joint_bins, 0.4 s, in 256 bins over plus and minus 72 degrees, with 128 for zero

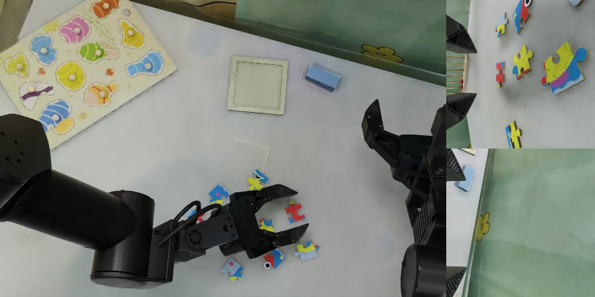R joints 11 -8 3 -100 -4 28 6, 477 -220 157, 80 12 -59, 15 -99 0, 103. L joints -44 19 -126 -71 -122 20 -25, 271 -92 53, 42 -70 -57, 86 52 0, 53. Camera 168 13 1033, 18 4 -98, 24 -97 0

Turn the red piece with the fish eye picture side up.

128 128 128 128 128 128 128 255 121 141 123 105 123 126 119 133
